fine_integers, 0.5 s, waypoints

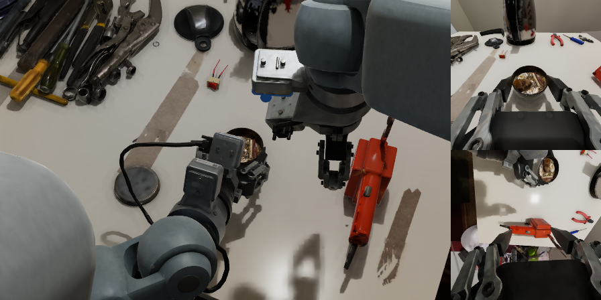R 518 -150 169, 19 -6 -98, 97 15 18, 81. L 593 -9 38, 90 -4 -44, -5 -100 1, 64. Camera -17 -152 952, 54 15 -83, 27 -96 0
51758,-15036,16889,19330,22272,1178,8101,59336,-940,3808,26417,-565,16452,6444

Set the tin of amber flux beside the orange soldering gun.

49154,-15839,18708,19130,22454,2222,8122,59847,-4289,2794,26355,-885,16438,5304
